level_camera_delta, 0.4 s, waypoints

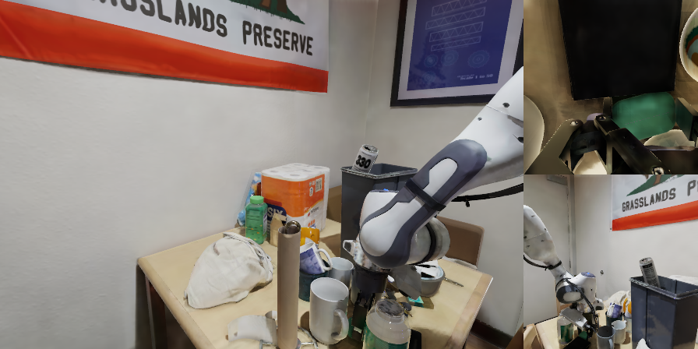R 247 495 526, -11 99 -10, -54 -14 -83, 62. Camera 511, 0 21 98, 100 -1 0

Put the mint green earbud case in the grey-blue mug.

R543347509502487501460
